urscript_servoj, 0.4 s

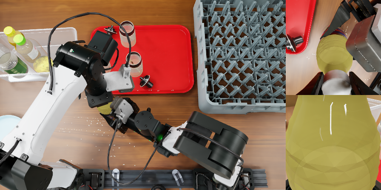R joints 58 111 30 68 1 -1, 235 134 93, 51 83 -23, 85 -53 0, 64. L joints -23 89 85 -85 2 48, 239 135 198, -1 -4 -100, -95 -30 2, 31. Camera 18 5 889, 31 1 -95, -1 -100 -2
servoj([1.0125, 1.9342, 0.5280, 1.1833, 0.0185, -0.0186]) # right
rq_move(83) # right
servoj([-0.4022, 1.5608, 1.4791, -1.4830, 0.0276, 0.8353]) # left
rq_move(172) # left

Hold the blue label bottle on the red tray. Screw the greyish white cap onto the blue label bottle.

servoj([1.0066, 1.9177, 0.5325, 1.1358, 0.0066, -0.0191]) # right
rq_move(194) # right
servoj([-0.4295, 1.5752, 1.4864, -1.4945, -0.0159, 1.8463]) # left
rq_move(179) # left
